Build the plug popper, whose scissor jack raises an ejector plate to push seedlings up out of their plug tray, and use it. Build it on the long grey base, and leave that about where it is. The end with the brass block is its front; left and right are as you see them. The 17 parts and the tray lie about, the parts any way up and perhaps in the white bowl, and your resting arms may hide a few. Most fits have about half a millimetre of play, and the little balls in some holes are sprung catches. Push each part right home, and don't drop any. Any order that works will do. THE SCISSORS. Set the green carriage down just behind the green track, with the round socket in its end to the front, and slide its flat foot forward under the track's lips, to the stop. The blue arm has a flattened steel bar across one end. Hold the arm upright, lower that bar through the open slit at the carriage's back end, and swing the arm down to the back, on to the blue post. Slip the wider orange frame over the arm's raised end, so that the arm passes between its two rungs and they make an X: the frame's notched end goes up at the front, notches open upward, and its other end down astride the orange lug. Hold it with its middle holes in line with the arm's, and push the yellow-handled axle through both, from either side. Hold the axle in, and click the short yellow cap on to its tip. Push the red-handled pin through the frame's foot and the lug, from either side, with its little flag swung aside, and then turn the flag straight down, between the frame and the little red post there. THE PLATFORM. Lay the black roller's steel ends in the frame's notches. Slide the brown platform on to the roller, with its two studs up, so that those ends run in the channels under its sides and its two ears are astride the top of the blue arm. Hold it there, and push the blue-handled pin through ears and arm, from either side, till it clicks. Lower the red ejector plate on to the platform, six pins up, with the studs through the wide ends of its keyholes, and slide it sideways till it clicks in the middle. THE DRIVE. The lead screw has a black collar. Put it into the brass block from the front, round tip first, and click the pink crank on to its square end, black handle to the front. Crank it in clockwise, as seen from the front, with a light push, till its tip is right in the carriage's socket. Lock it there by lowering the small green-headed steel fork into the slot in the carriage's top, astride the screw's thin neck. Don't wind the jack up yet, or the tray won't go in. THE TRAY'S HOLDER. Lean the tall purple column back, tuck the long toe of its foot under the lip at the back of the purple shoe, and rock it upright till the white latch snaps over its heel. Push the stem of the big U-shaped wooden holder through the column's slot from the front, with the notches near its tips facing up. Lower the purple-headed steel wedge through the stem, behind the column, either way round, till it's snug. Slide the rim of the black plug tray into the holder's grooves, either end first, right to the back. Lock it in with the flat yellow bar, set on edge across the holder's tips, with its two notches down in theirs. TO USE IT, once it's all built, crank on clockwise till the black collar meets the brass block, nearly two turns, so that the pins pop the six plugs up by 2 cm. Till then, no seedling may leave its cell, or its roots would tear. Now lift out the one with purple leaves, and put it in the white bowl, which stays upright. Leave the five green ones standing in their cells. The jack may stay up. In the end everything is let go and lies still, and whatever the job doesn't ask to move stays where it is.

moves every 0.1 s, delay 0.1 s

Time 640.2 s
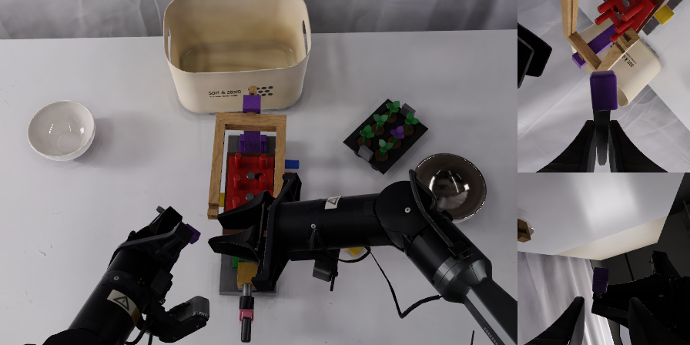C563 R487677318410543508478472407031 L472676324529541587435575487009

L501494498
L501494499
L501494499
L500495499
L500494499
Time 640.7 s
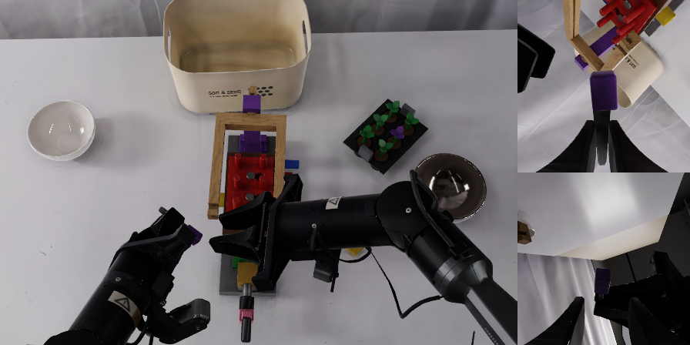C563 R487677318410543508477470407031 L473676324530541586434574488009

L500494499
L500494499
L500494499
L501495499
L501495499
L500494499
L500495499
L500495499
L500494499
L500495499
L500495499
L500495499
L500495499
L500495499
L500496499
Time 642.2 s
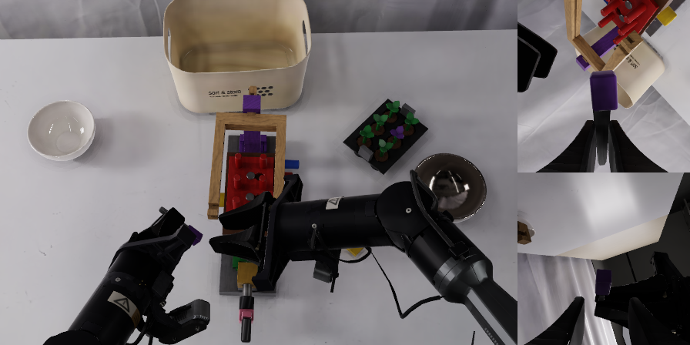C563 R487677318410543508477470407031 L473675323531540586434574489009

L500497500
hold
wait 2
R491504501500501500500
R484507501
R481510503499502500500
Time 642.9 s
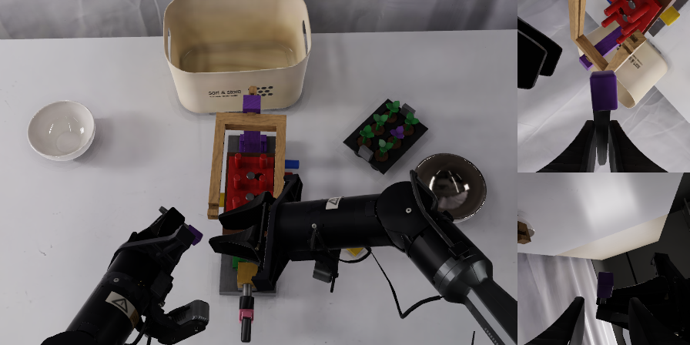C563 R487677318410543508477470407031 L473675323532539586434575490009

R482512504
R488509505
R489507505
R490506505
R489505505
